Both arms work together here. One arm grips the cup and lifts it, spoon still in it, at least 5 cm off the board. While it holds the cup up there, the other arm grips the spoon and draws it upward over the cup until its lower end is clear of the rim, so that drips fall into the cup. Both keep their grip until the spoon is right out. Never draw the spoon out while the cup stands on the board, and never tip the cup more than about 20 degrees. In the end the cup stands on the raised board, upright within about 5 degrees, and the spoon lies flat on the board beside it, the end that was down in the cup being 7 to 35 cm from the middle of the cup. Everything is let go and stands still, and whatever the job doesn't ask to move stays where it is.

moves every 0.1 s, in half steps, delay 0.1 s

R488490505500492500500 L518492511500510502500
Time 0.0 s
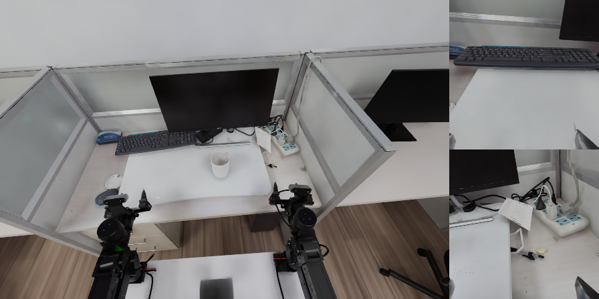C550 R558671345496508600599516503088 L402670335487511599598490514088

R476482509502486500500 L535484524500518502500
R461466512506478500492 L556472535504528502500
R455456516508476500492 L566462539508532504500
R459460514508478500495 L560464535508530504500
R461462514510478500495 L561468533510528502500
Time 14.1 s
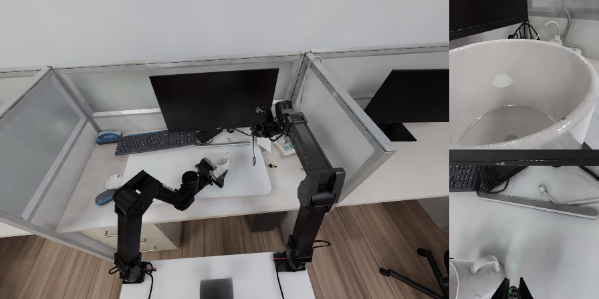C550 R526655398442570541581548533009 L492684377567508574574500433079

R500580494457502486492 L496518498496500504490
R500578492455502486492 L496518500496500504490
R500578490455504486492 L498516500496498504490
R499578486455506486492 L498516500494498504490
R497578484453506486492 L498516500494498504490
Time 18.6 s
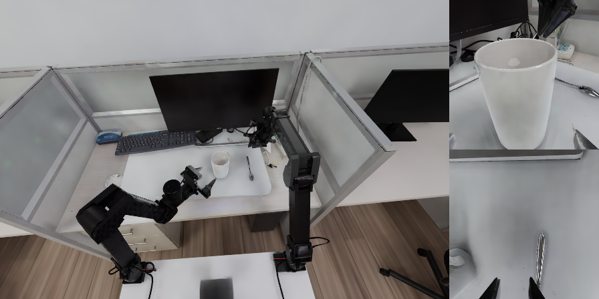C550 R526678398455588514589544511022 L478678362567511574574499433086

hold
hold
hold
hold
hold
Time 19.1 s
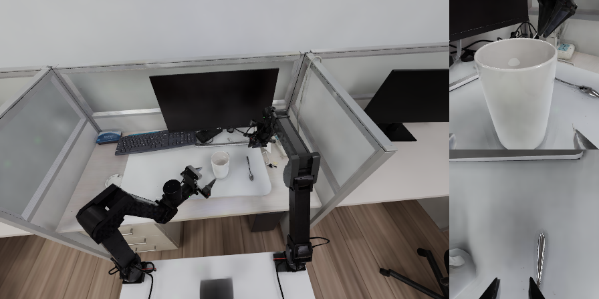C550 R526678398455588514589544511022 L478678362567511574574499433086

done
